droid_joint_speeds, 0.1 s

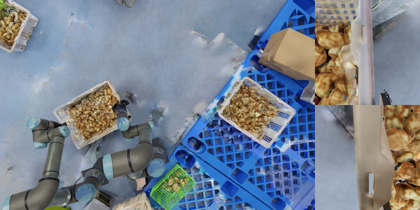R joints 84 -60 143 -200 -83 -10, 485 -137 255, 46 7 -89, -12 99 2, 16. L joints 87 -62 114 -118 -97 -8, 425 330 253, -41 -9 -91, -13 99 -4, 16. Camera 549 -442 1749, -13 3 -99, -34 -94 1

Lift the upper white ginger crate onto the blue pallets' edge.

[-0.15, -0.07, 0.08, 0.00, 0.05, -0.08, 1.00, -0.08, -0.03, 0.01, 0.00, -0.04, -0.03, 1.00]
